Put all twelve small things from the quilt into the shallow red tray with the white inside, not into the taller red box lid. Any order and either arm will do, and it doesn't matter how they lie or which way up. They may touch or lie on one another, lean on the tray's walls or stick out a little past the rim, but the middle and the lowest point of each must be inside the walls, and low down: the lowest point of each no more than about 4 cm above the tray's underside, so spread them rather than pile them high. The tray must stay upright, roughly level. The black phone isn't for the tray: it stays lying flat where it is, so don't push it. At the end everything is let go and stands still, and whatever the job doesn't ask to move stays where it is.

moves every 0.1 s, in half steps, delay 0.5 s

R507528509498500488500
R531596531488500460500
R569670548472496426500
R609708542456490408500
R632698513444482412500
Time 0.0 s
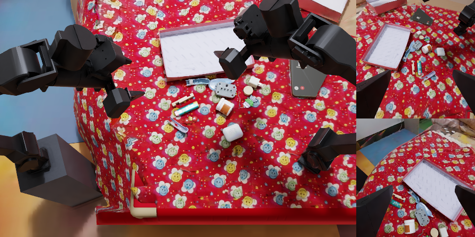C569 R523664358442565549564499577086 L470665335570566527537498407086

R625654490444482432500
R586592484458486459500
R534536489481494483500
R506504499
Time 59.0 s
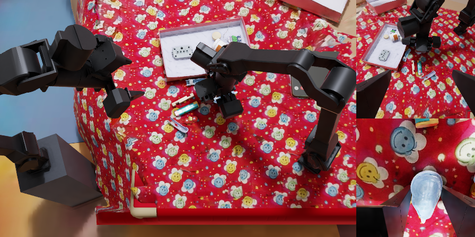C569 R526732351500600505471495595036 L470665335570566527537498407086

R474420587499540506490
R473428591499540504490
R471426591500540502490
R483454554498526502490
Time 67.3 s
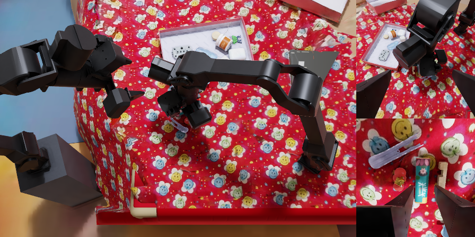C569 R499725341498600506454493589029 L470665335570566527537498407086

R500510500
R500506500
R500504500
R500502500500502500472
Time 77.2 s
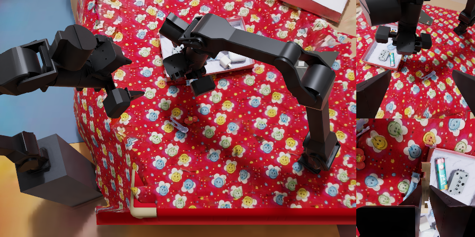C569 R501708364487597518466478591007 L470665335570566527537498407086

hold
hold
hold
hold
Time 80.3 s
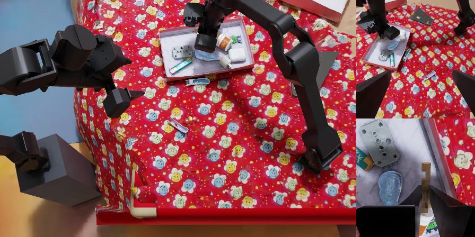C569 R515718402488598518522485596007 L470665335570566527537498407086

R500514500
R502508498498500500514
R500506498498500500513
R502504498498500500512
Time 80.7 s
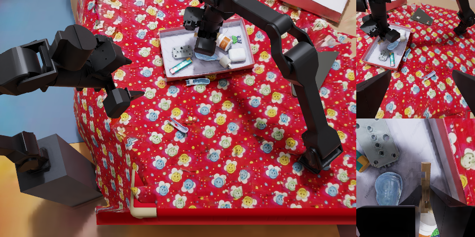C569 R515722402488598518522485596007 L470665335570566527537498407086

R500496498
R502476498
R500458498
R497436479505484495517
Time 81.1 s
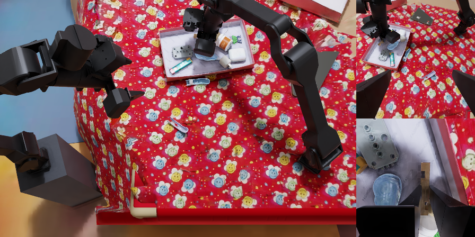C569 R514724402488598518522485596015 L470665335570566527537498407086

R494426461510470491517
R495452471507478495507
R500484490502492498500
R504502501
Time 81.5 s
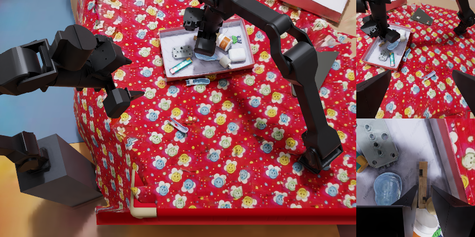C569 R515721402489598517522486596019 L470665335570566527537498407086

hold
hold
hold
R489506482498498500500
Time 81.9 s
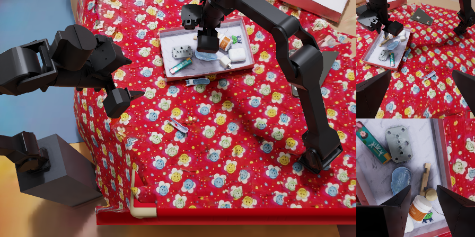C569 R514710397488597520508481598035 L470665335570566527537498407086

R464512435494492497500
R440524373489486494500
R430530320487480492500
R445538292488476488500
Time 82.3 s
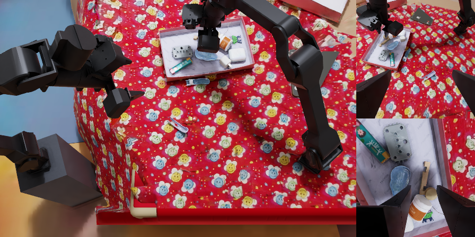C569 R514710397489597520509481598035 L470665335570566527537498407086

R470540288488474486500
R495536307492476487500
R513530348494482489500
R515520407497490491500
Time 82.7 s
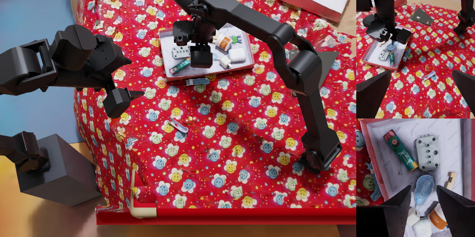C569 R506713380491599514501486599035 L470665335570566527537498407086

R508506465
R501500494
hold
hold
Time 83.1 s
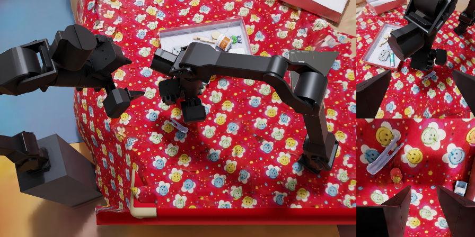C569 R501720340498600506483494598035 L470665335570566527537498407086

hold
hold
hold
hold
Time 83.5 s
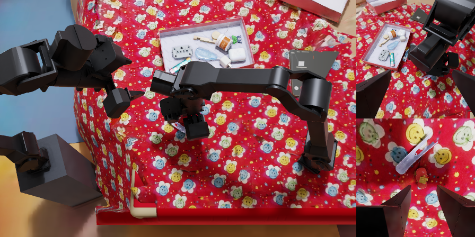C569 R502722332500600505481495598035 L470665335570566527537498407086

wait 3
R500510500
R500518500500498502500
R500524500500496500500
R502526500
R500524500500496500500
R500524500
R498524500
R502526500
R500518500
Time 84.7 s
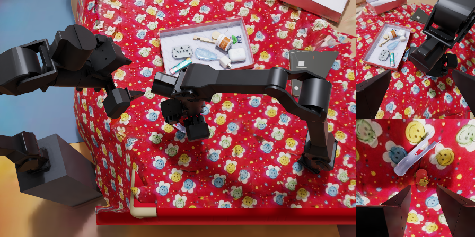C569 R502725332500600506479494598035 L470665335570566527537498407086

R500512500
R500506500500498500465
R502502498500498500465
R500500498500500500480
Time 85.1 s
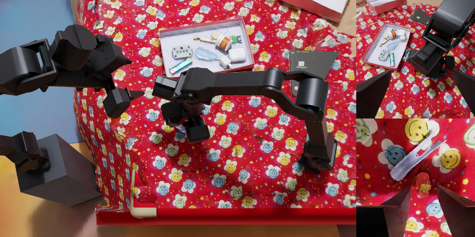C569 R503730332499600506478494597035 L470665335570566527537498407086

R500500500500500500485
R500500500500500500485
R500500500498500500485
R500476498
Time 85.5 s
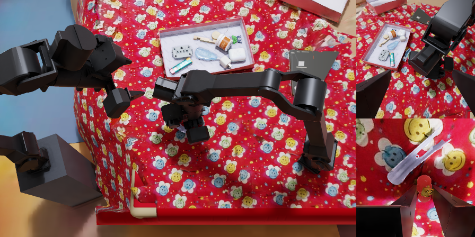C569 R503732332499600506478494597019 L470665335570566527537498407086

R500454498
R500426500496516497490
R502410498491530492490
R507408517490540498490
R517416535491540503490
R510452528497524504490
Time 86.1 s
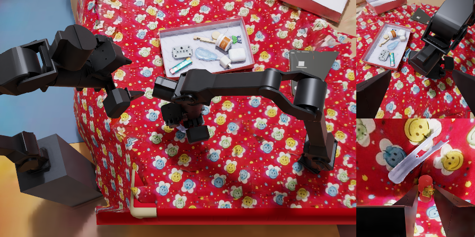C569 R502729332500600506477494597017 L470665335570566527537498407086

R503482509500508502490
hold
hold
hold
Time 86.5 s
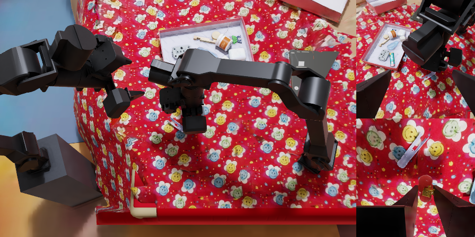C569 R504712334503600500497500600017 L470665335570566527537498407086

hold
R503504519500512500490
R511512567500540500490
R526522626500574502490
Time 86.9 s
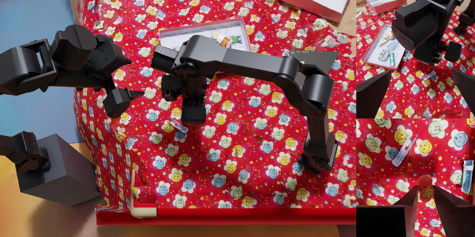C569 R504708337502600500505500600017 L470665335570566527537498407086

R548530664502598502490
R566532669502602502490
R570532643500590500490
R552520594500560500490
R522508536500524500490
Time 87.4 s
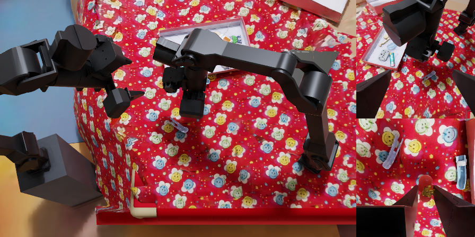C569 R506710345502600499522500598017 L470665335570566527537498407086

R503500507
hold
hold
hold
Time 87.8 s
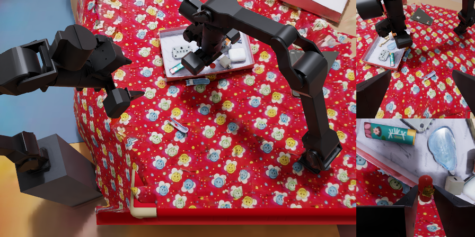C569 R518716375501600499577500564017 L470665335570566527537498407086

R500508500
R500518500
R500524500
R500524502
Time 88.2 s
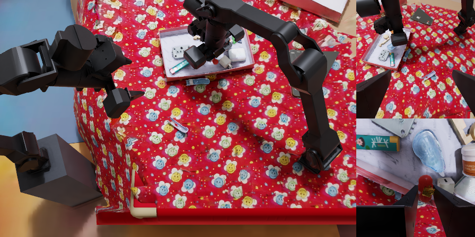C569 R519717378501600499580500560017 L470665335570566527537498407086

R500524502
R500526500
R500526500
R500526500
R500518500
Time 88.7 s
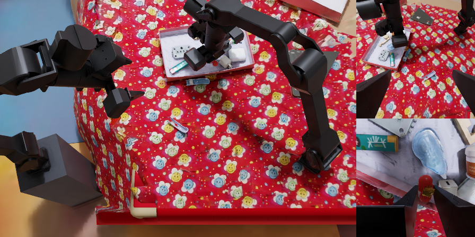C569 R519720378501600499580500560017 L470665335570566527537498407086

R500512500
R500504500500500500514
R502502500500500500514
R502498500500500500513
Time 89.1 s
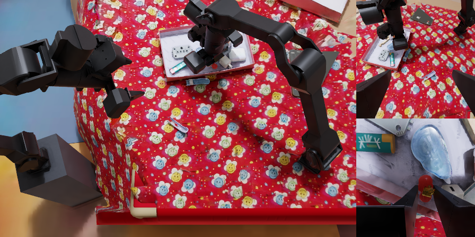C569 R519725378501600499580500560017 L470665335570566527537498407086

R502494500
R500474500
R500458500
R491436482502484498506
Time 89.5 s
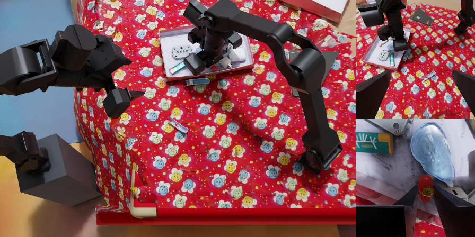C569 R519727378501600499580500560017 L470665335570566527537498407086

R485426467503468496506
R486452473502476498500
R495484493502492500500
hold
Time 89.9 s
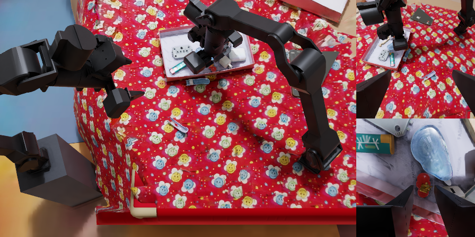C569 R519725378501600500580500560028 L470665335570566527537498407086

hold
hold
hold
L473480490
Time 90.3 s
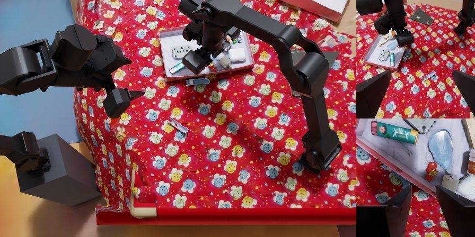C569 R517712373501600501570499571034 L470665335570566527537498407086

L447460479
L433450475
L433450475
L460470483
L485490493
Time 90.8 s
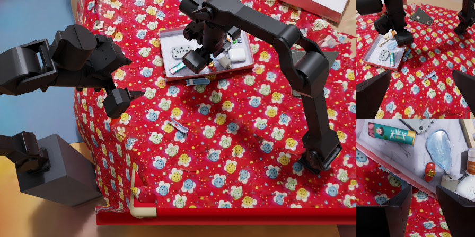C569 R517713374501600501571498570034 L470664334570566527537498407086

hold
hold
hold
hold
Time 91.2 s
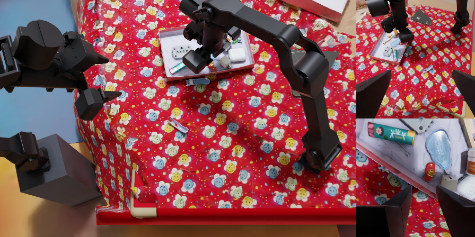C569 R517713374501600501571498570034 L458655330570566527538498407086

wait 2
R490502488
R464510460498496500500
R432518418500490500500
R412526382500488502500
R410532358500486502500
R420532347500486502500
R439528354500488502500
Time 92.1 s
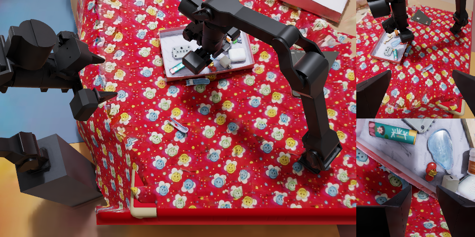C569 R516713372502600501570498571034 L457654329570566527538498407086

R459522378500492500500
R478512425500494500500
R491504470
R497500495
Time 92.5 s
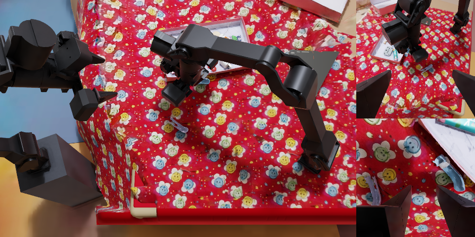C569 R500719348502600501564498577034 L457654329570566527538498407086

hold
hold
hold
R500508500
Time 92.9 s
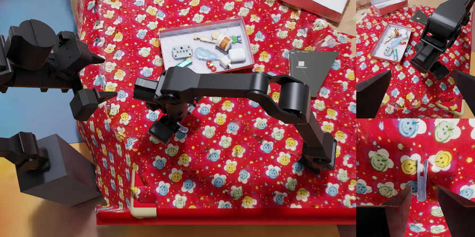C569 R492723327502600501559498581034 L457654329570566527538498407086

R500516502500502500500
R498520502
R498520500
R498520500500502500500
R500520502
R500520500
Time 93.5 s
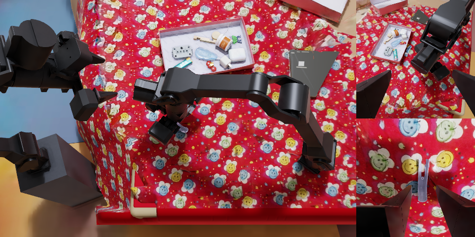C569 R492724327502600501559498581034 L457654329570566527538498407086

R498520500
R498514498
R498510498
R498502500500502500467
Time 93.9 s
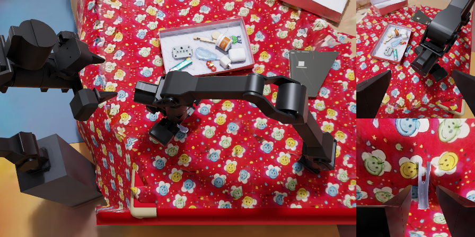C569 R492728327502600501560498580034 L457654329570566527538498407086

R500500502500502500467
R498500500500500500482
R498498500500500502488
R498498502500500502488
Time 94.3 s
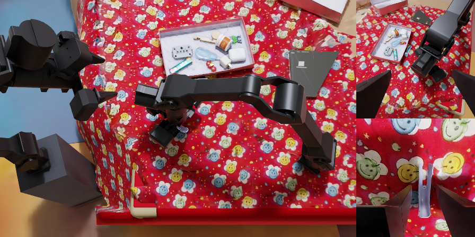C569 R492731327502600501560498580034 L457654329570566527538498407086

R500500500500500500488
R500474498
R500452500
R512434538498516502490
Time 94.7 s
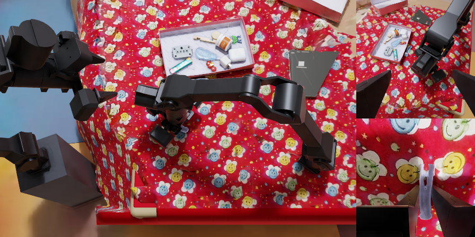C569 R492732327502600501561498579013 L457654329570566527538498407086

R524430575495532503490
R531428596497542504490
R530426592500542502490
R516456553500524500490
